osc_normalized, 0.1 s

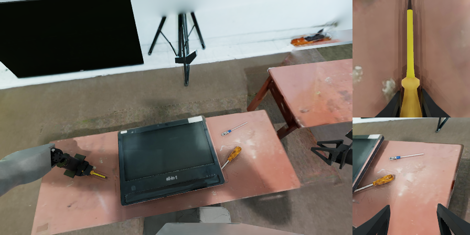R 389 -503 228, 57 58 -58, 50 -81 -32, 55. L 336 498 15, -12 -33 -94, -95 32 1, 23. Base. Camera 162 62 898, 47 0 -88, 0 -100 0

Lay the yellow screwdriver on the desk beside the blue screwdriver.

[0.000, 0.000, 0.000, 0.000, 0.000, 0.000, -0.23, -0.032, 0.004, 0.088, 0.007, 0.018, -0.003, 1.00, 0.000, 0.000, 0.000]
